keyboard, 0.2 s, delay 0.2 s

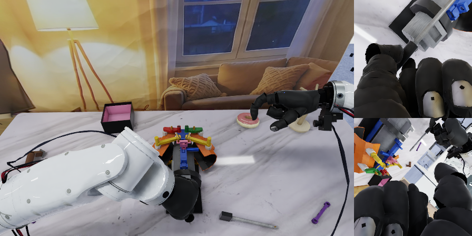R 218 380 366, -68 50 -54, 51 -21 -84, 42, tips -62 -105 192, -51 -158 205, -50 -116 104, -25 -109 113, -14 -106 108. L -17 522 227, -26 94 24, 97 26 3, 10, tips -14 126 204, -5 133 199, -23 116 122, -2 109 119, 11 106 111. Camera 703, -1 70 71, 100 2 0

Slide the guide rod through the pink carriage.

R> z3 L> d9 f1 s1 x10
